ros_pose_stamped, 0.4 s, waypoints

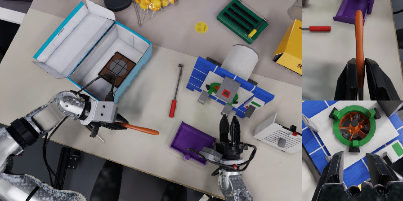R 360 -128 100, 87 39 30, -7 -50 86, 31. L 237 133 93, 13 -78 -61, -99 -16 0, 12. Camera 140 12 807, 25 11 -96, 39 -92 0
right_pose: {position: {x: 0.3598, y: -0.1278, z: 0.0997}, orientation: {x: 0.423, y: 0.416, z: 0.756, w: 0.277}}
right_gripper: {position: 0.0305}
left_pose: {position: {x: 0.2369, y: 0.1329, z: 0.0931}, orientation: {x: 0.683, y: -0.581, z: 0.338, w: 0.286}}
left_gripper: {position: 0.0119}

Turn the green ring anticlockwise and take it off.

right_pose: {position: {x: 0.3700, y: -0.1237, z: 0.1030}, orientation: {x: 0.428, y: 0.417, z: 0.752, w: 0.280}}
right_gripper: {position: 0.0297}
left_pose: {position: {x: 0.2368, y: 0.1331, z: 0.0931}, orientation: {x: 0.684, y: -0.581, z: 0.337, w: 0.285}}
left_gripper: {position: 0.0000}
